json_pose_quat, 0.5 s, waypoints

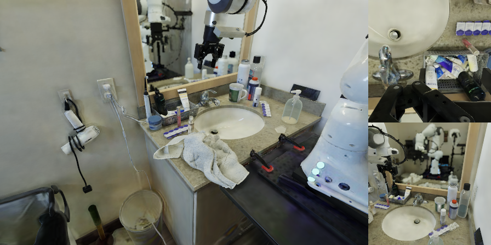R 536 85 302, 14 7 -99, 0 100 7, 75. Camera -99 616 512, 72 -46 -52, -55 -84 -1
{"arm": {"position": [0.536, 0.085, 0.302], "rotation": [0.068, 0.001, 0.997, 0.035], "gripper": 0.075}}

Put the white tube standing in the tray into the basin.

{"arm": {"position": [0.688, 0.082, 0.155], "rotation": [0.153, 0.023, 0.988, -0.007], "gripper": 0.074}}
